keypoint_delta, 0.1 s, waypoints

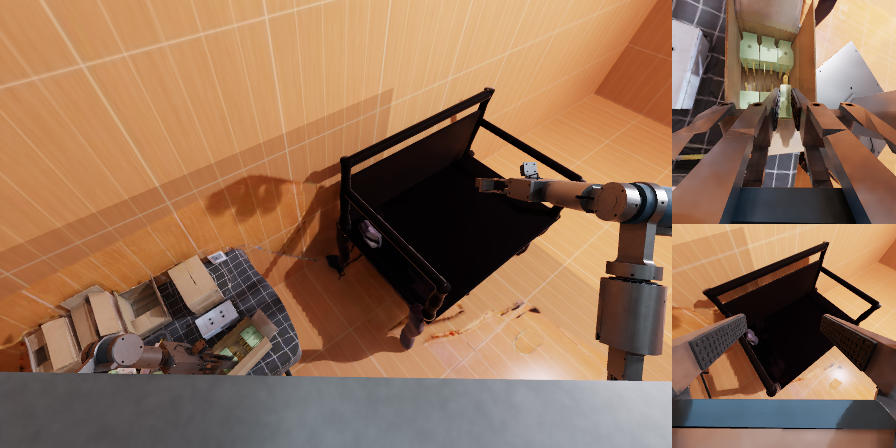R 406 581 580, 0 65 76, 100 1 -1, 93. L -304 970 245, 47 87 18, 71 -26 -65, 14. Base. Camera 1048, 0 79 61, 100 0 0

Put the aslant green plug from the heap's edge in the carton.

R500500500501500500501500500 L499502500490504509511497490 B500500500
